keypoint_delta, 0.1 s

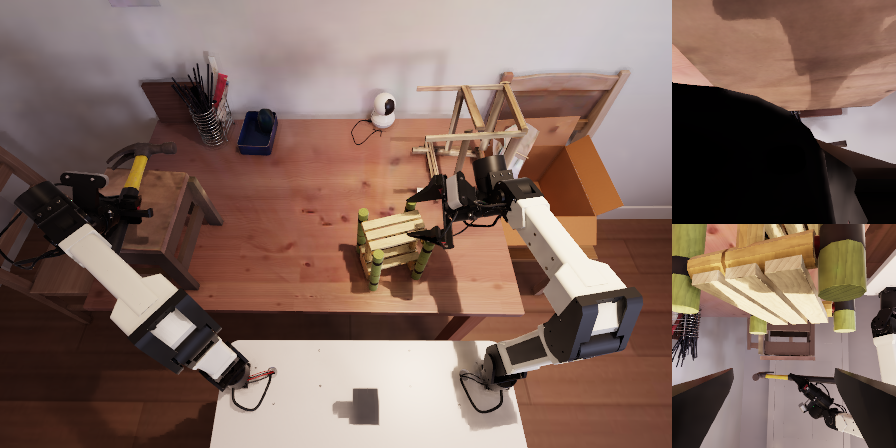R 153 675 429, -88 47 10, -9 3 -100, 86. L -458 622 450, 1 59 81, -100 -7 6, 33. Camera 931, -2 85 52, 100 2 0

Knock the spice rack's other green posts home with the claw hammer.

R499501499502503504501501495 L485512479515499499450496506
